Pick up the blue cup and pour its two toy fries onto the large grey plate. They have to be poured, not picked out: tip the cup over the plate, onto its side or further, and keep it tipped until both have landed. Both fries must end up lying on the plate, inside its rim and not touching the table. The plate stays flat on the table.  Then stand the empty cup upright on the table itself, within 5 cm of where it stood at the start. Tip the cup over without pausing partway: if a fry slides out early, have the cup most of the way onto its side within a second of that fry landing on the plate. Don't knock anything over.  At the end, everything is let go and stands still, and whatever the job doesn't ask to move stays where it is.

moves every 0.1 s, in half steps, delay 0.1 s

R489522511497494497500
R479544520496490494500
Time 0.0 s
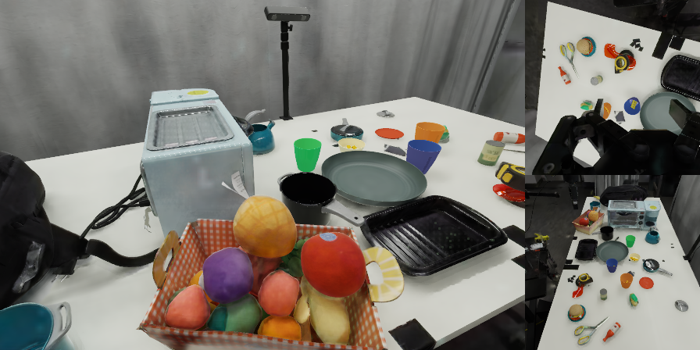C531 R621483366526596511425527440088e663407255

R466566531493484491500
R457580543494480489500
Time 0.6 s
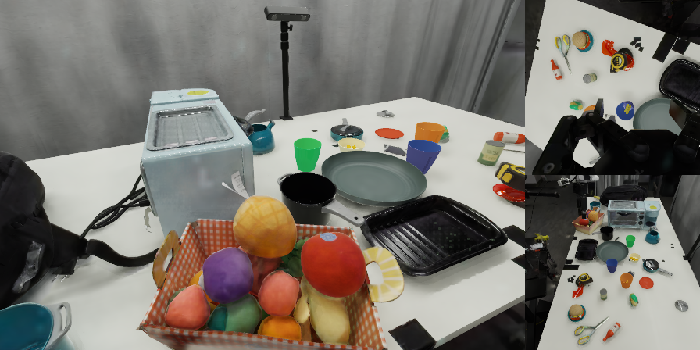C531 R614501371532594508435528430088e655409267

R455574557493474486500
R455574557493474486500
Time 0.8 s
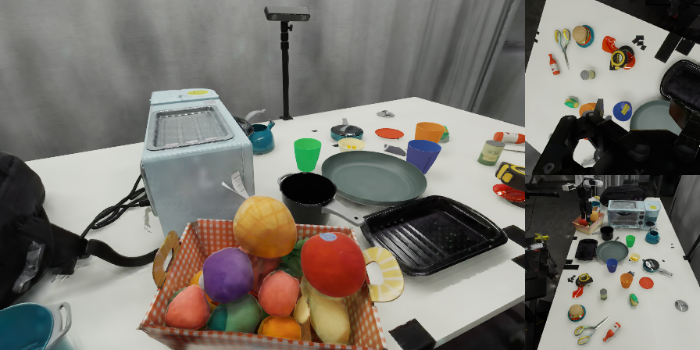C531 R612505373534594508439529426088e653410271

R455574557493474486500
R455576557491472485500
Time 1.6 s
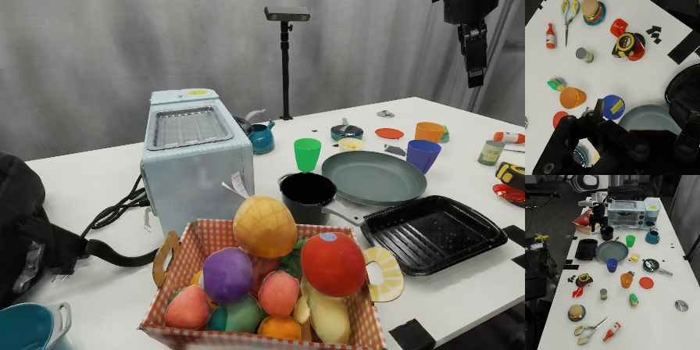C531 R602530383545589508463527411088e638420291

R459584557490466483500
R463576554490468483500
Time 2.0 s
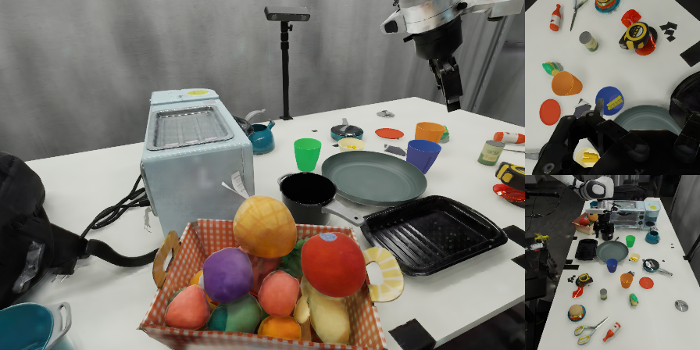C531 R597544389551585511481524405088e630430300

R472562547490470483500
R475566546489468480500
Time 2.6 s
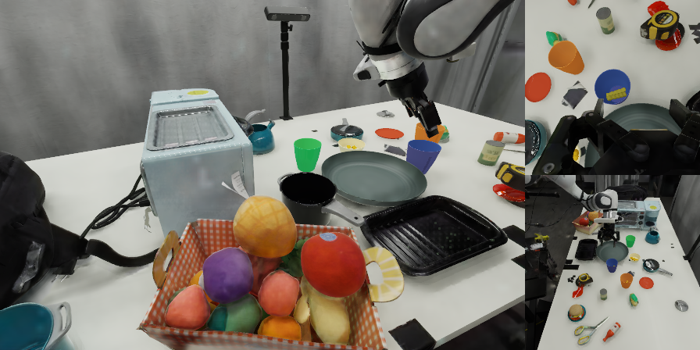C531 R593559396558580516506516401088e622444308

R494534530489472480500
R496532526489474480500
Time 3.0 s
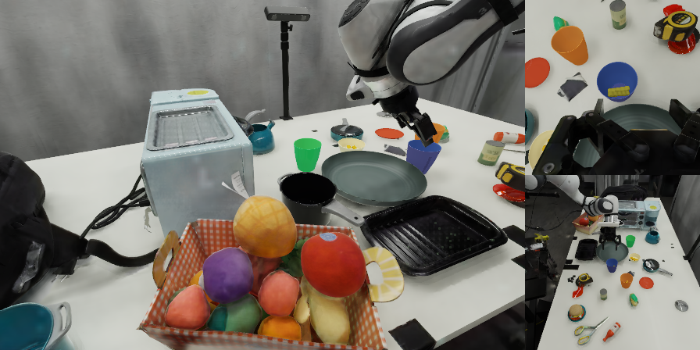C531 R593566399562576520520509402088e619450310

R500520522493480484500
R501512518495484487500
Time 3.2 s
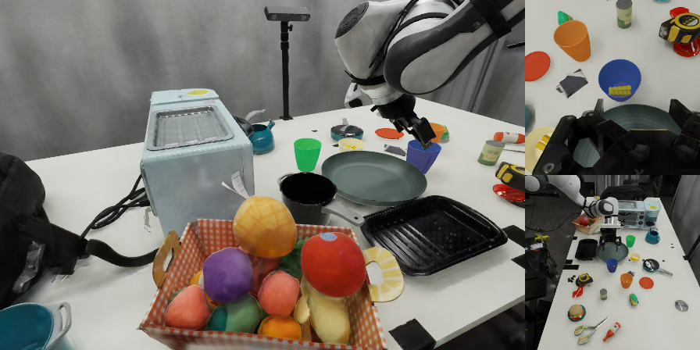C531 R593568399563575521524507403088e618451311

R502508516495484487500
R504506517495484487500
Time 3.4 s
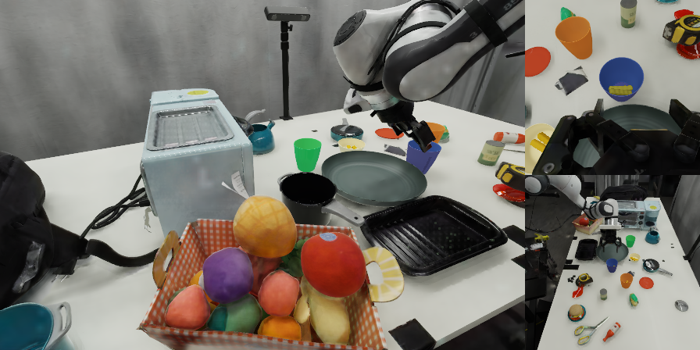C531 R593570400564574522528504404088e617453312

R506506517495484487500
R506508517495484487500
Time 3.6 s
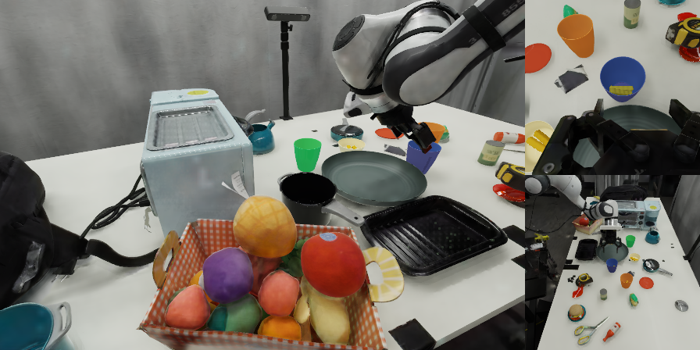C531 R594571400564573523532502405088e617454312

R505506515497488490500
R501500513499492493500
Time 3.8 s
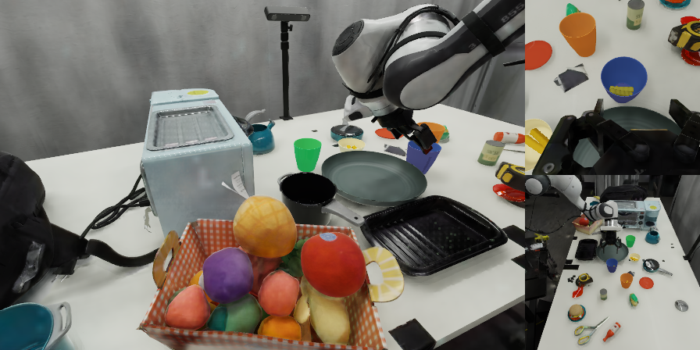C531 R594572400565572524534500406088e617455312

R499496513500494494500
R497494514500494496500
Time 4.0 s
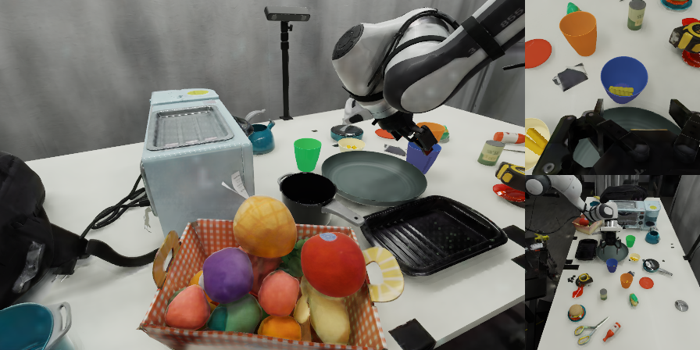C531 R595572400565572524535500406088e617455312

R497492514502496496500
R497494512
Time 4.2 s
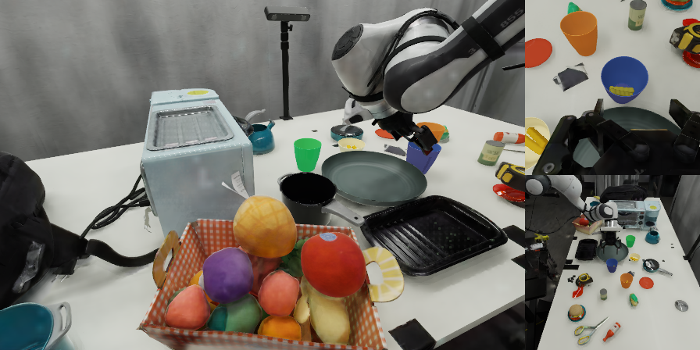C531 R594572401565572525536500407088e616455312

R498494510
R500498506
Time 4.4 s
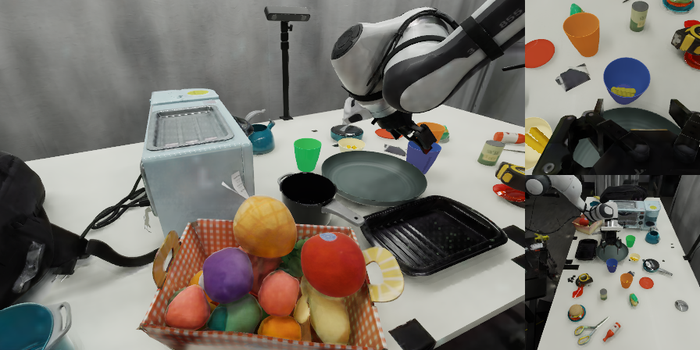C531 R594571402566571526536500407088e616455312

hold
hold
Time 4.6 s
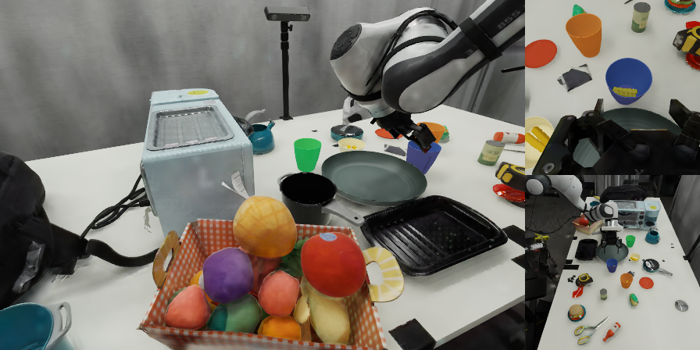C531 R594571402566571526537500407088e616456312

hold
hold
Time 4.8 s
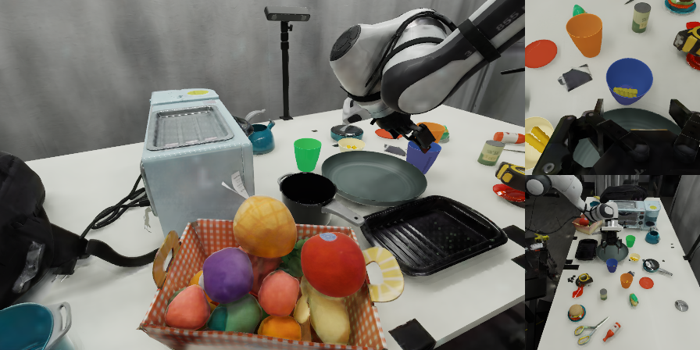C531 R594572402566571526537500407088e616456312

hold
hold
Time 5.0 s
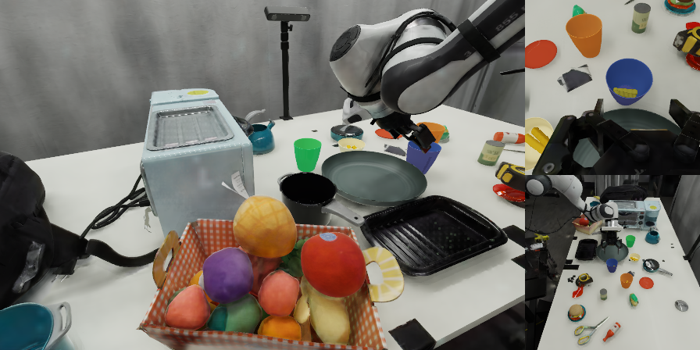C531 R594571402566570526537500407088e616456312

R520518508
R540538518
R542540519
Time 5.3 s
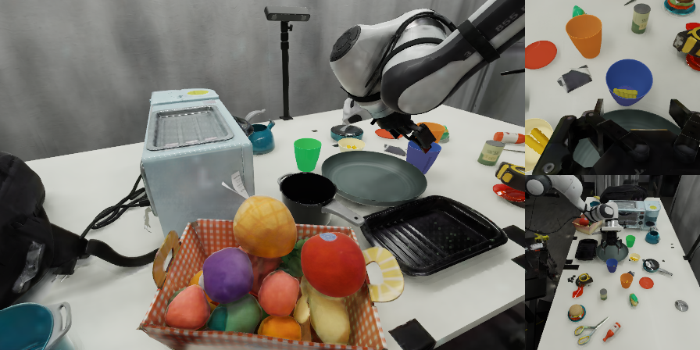C531 R596572403567570526536500407088e616457312

R548556524
R551566527
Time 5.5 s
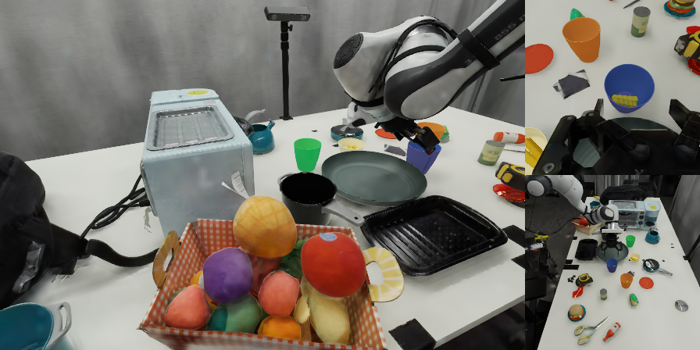C531 R600575404568568525536499407088e616458313

R538554522500498506500
R534550518500498506500
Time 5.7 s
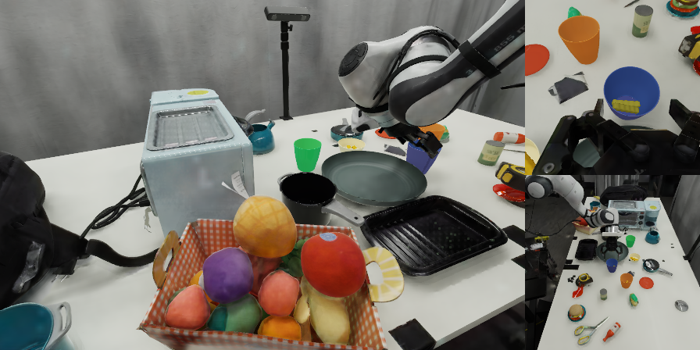C531 R604579406569568525536498407088e617460315

R526544515500498506500
R517534511501498507500
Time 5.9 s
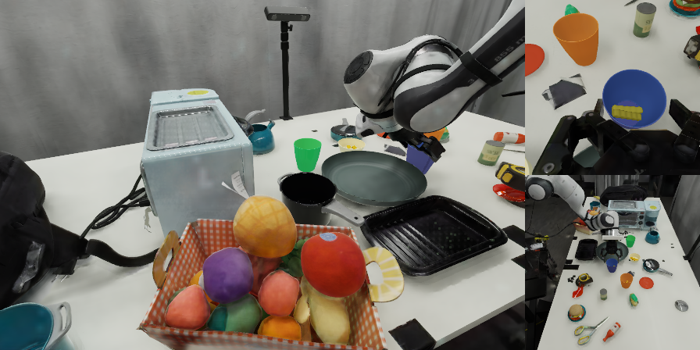C531 R606581407569568525536498407088e617461316

R513528510501500509500
R506522507501500509500
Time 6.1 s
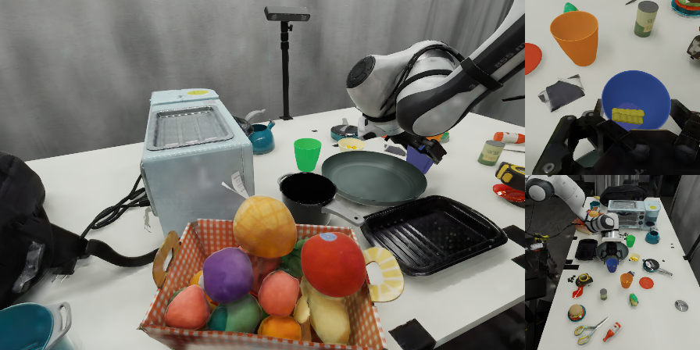C531 R608583408569568526537498407088e618462317

R502518505501500509500
R500514504501500509460
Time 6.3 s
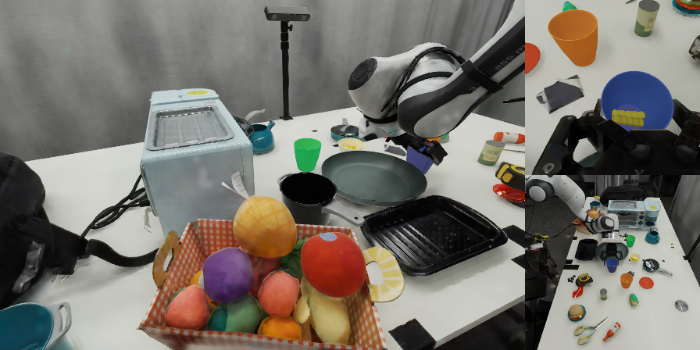C531 R609584408569568525537498407088e618463317

R498512504501500507460
R498512504501500507460
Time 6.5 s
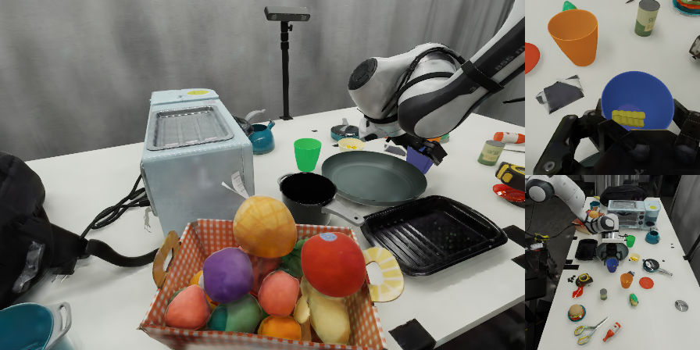C531 R609584408569568525537498407075e618463317

R498512504501500507460
R498512504501500507460
